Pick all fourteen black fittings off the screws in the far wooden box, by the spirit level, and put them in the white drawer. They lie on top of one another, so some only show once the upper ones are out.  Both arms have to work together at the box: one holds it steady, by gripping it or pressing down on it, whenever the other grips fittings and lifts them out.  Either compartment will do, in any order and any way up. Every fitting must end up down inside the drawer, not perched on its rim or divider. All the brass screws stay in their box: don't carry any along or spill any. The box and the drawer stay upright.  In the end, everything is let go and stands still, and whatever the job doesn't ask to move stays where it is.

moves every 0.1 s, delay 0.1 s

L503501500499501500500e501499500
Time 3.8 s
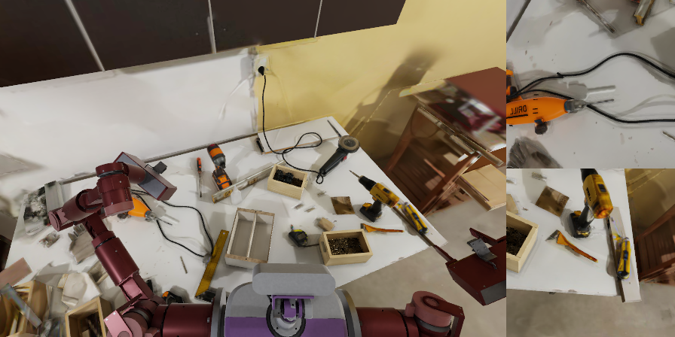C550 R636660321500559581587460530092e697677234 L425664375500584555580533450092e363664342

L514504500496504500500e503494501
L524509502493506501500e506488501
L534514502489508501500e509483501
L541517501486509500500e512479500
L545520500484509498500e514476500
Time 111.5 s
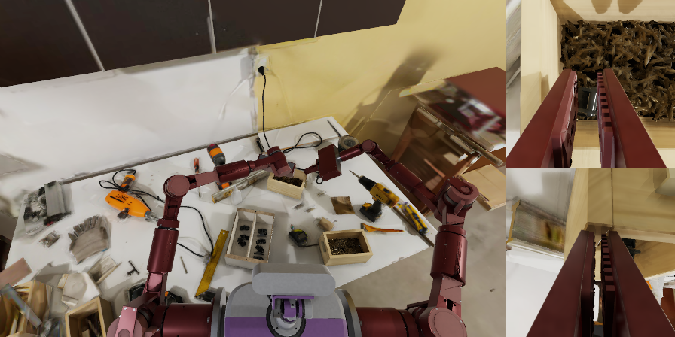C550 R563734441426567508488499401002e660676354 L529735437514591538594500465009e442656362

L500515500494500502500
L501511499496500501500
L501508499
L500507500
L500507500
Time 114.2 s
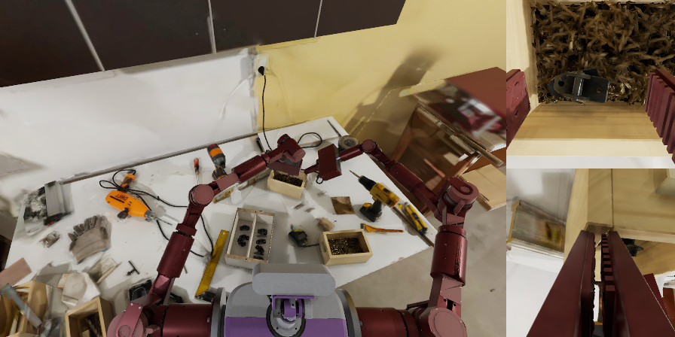C550 R563734441426567508488499401002e660676354 L535735435508597522594500465057e459666361

L500514500
L498512500
L496510501
L497509501
L499509501
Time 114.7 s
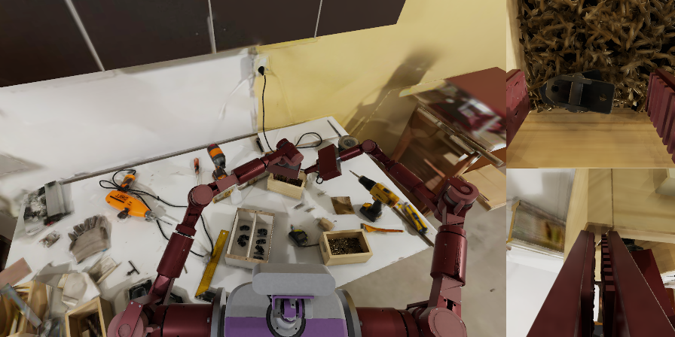C550 R563734441426567508488499401002e660676354 L534741435508597521594500465057e458668362

L500508500
L500508500
L500507500
L500507500
L501504499
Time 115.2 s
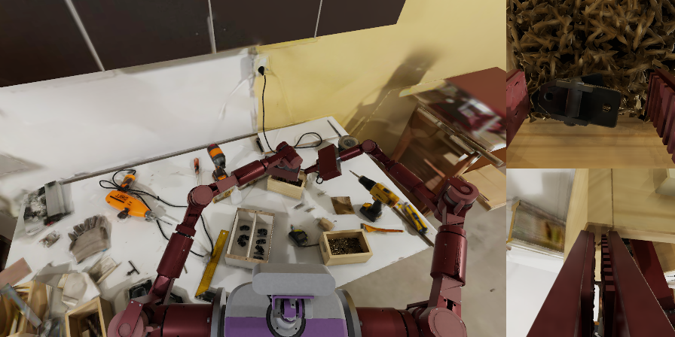C550 R563734441426567508488499401002e660676354 L534745435508597522594500465057e457670362

L503501499
L504500499
L504501498
L505501498
L504500498
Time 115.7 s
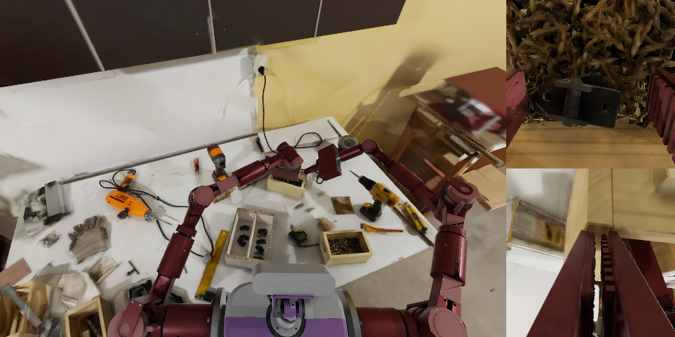C550 R563734441426567508488499401002e660676354 L535745436508597523594500465057e458670362

L503497498
L501493499
L497495501
L494498502
L496500501
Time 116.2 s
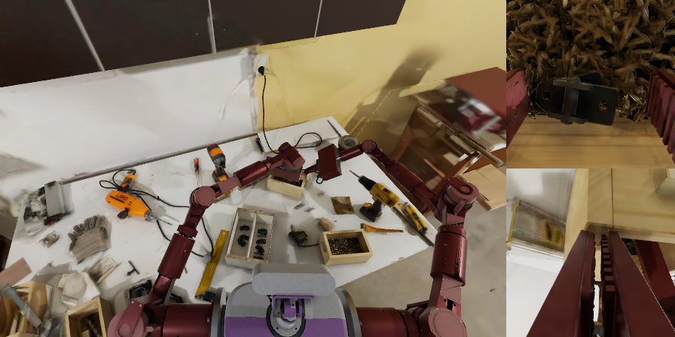C550 R563734441426567508488499401002e660676354 L535744435508597522594500465057e459670362

L496501502
L498504501
L499507500
L499508500
L498507501
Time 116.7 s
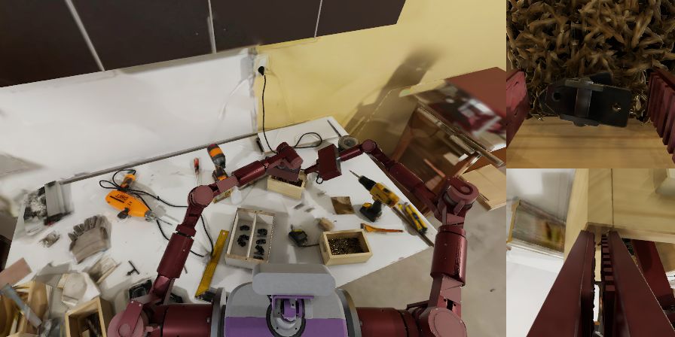C550 R563734441426567508488499401002e660676354 L534746435508597521594500465057e457670362

L499504500500500500460
L500502500500500500460
L500500500500500500460
L499500500500500500460
L500500500500500500460
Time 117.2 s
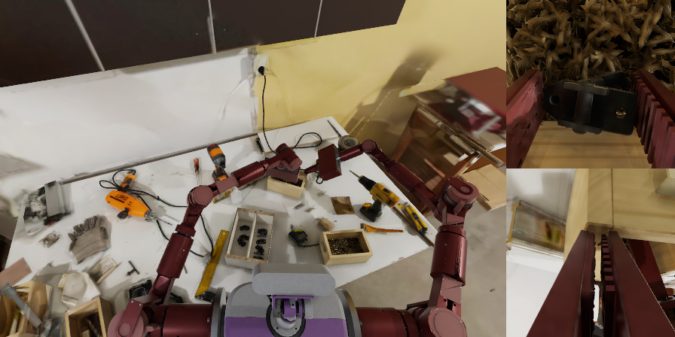C550 R563734441426567508488499401002e660676354 L534747435508597522594500465040e457670363

L500493500
L500486500
L501467499505500498490
L502449498511500496490
L498458494512500496490
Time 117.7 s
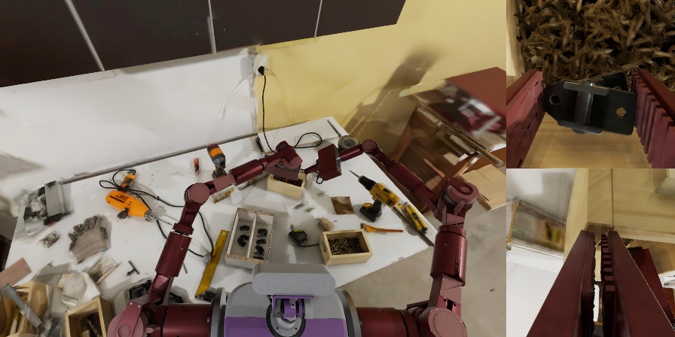C550 R563734441426567508488499401002e660676354 L534738435510596526594500465040e453665362

L495477488511500497490
L494483485510500497490
L494484485510501497490e470479494
L497490492506501498490e482490497
L499497498
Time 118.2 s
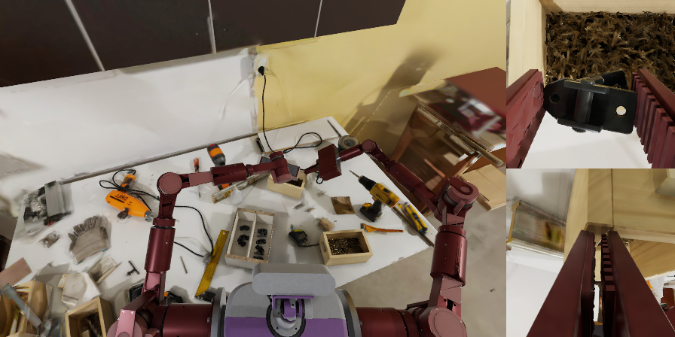C550 R563734441426567508488499401002e660676354 L532726428516589543594500465040e437649360

hold
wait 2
L497500495499500500490e498497499
L490503481496499501490e492491496
L480506461491498501490e483483492
L470508443487497502490e475476487
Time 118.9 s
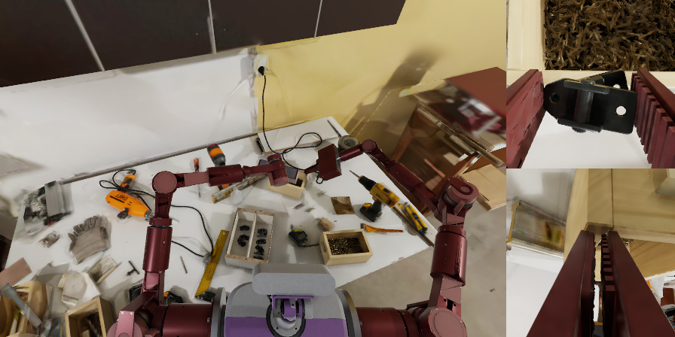C550 R563734441426567508488499401002e660676354 L528727420516591538594498466040e431645358

L460508428484496503490e469471483
L453508417482495503490e465470478
L448507410481494504490e463470475
L446506409481494505490e465473474
L449504413483494506490e468477474
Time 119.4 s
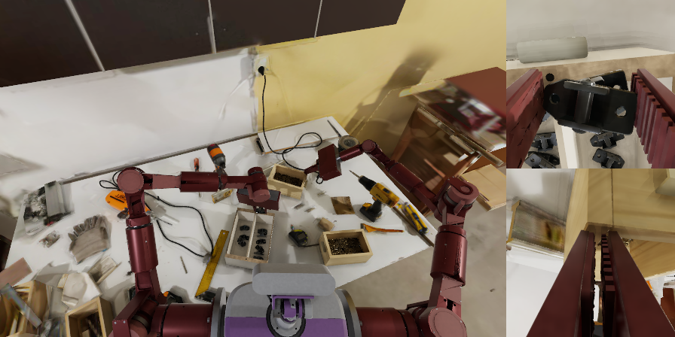C550 R563734441426567508488499401002e660676354 L502732376506600507597496476040e415632349

L455503423486494506490e472482476
L465501441489496504490e478487481
L478500465493498502490e486493488
L492500488e495497495
L498500498
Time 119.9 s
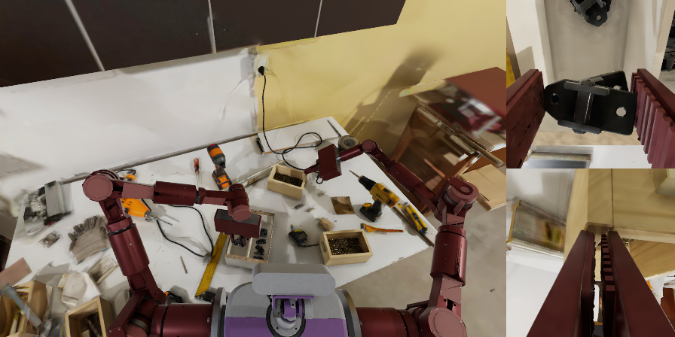C550 R563734441426567508488499401002e660676354 L486733351498599490598500483040e405625341

hold
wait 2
L500514501e505503504
L500543503501499501490e512510515
L498563501e517517523
L497552496499501500490e514516519
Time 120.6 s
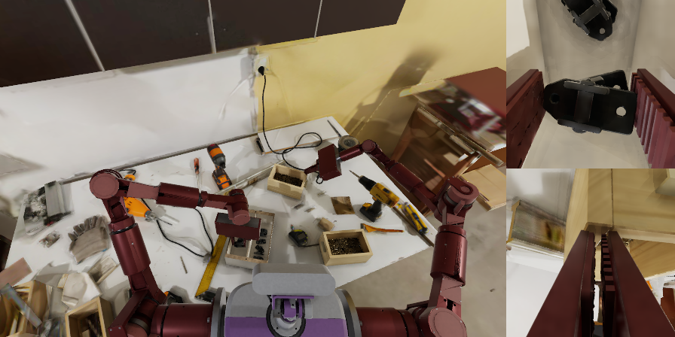C550 R563734441426567508488499401002e660676354 L486744352499600491599500484040e407627343

L498523496e505507508
L500505499
hold
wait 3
L500499500500500500514
L500499500500500500508
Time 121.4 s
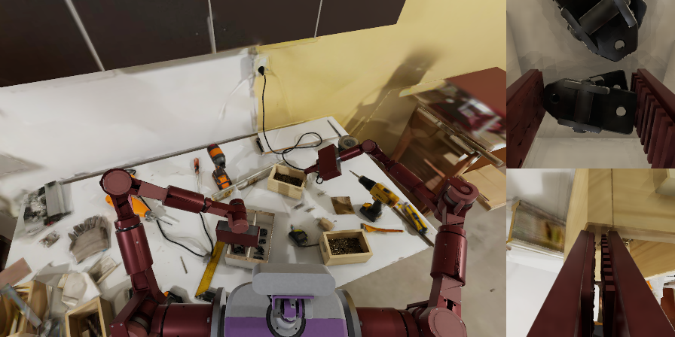C550 R563734441426567508488499401002e660676354 L485754351498599490599500483041e410630347

L500493500500500500505
L500488500
L500486500
L500485500
L500485500
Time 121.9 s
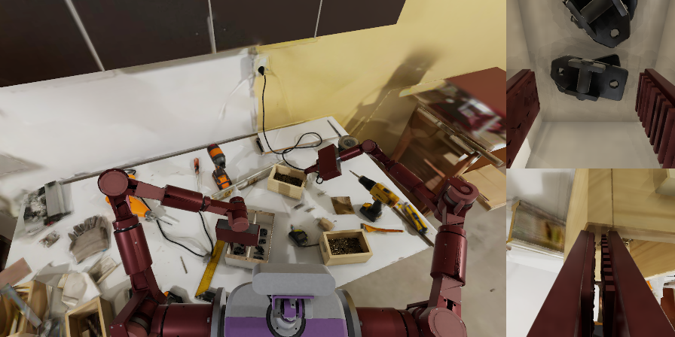C550 R563734441426567508488499401002e660676354 L485749351498599490598500483047e409629346

L500486500e492501498
L500486500e492502499
L500490500
R500500500 L500490501
R500497500 L500487500
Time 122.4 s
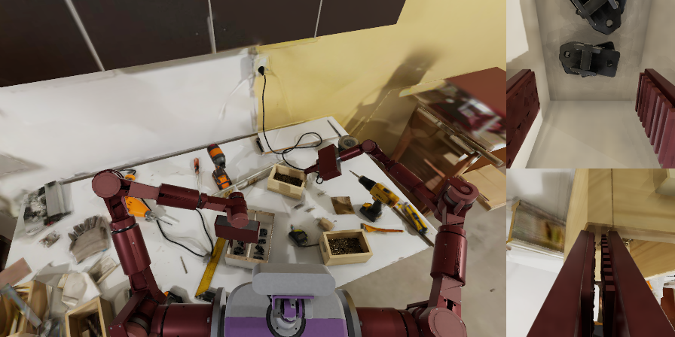C550 R563734441426567508488499401002e660676354 L485743351498599490598500483047e406628344

R501497500 L500485500
R501497500e502503499 L500486500
R500496500e502503499 L500486500
R500496499 L500485500
R500495500 L500485500e494502499
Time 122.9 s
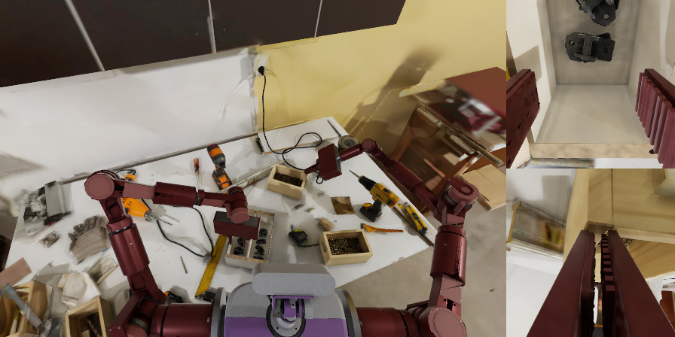C550 R563734440427568508489500401002e659675354 L485735351498599490599500483047e404626342

R500496500 L501489500e494503501
R500478500500500500540 L501477500500500500540
R500459500500500500540 L500463500500500500540
R500453501501500500540 L500462500500500499523
R500457500501500500540 L500467500500500500505
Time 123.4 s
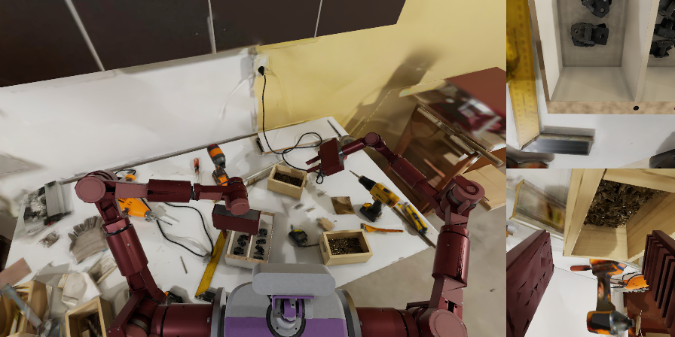C550 R564723440427568508489500401049e659672353 L485723351498599490598500483088e402625340

R500476500500500500534 L500482500
R500493500500500500515 L501495500
hold
hold
hold
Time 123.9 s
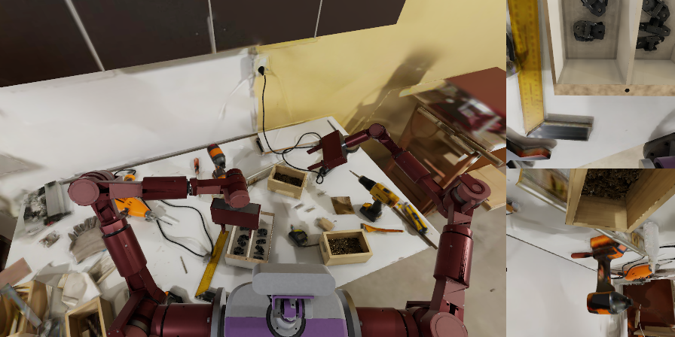C550 R563713440426567508489500401090e658667352 L485716352498600490599500483091e401623337

hold
hold
hold
hold
hold
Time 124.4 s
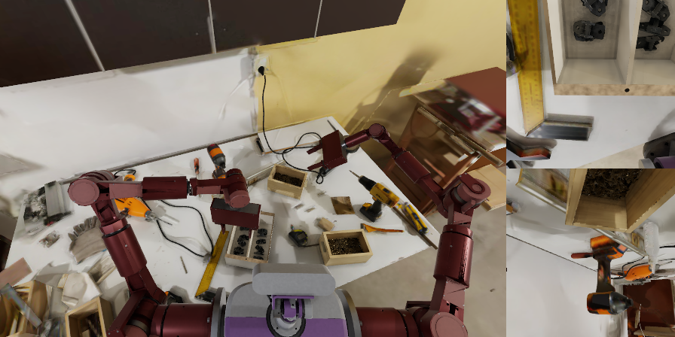C550 R563713440426567508489500401090e658667352 L485716351498600490599500483091e401623337

hold
hold
hold
hold
hold
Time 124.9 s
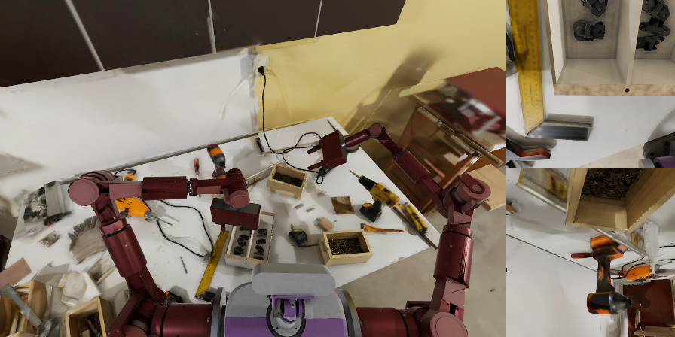C550 R563713440426567508489500401090e658667352 L485716351498600490599500483091e401623337

done
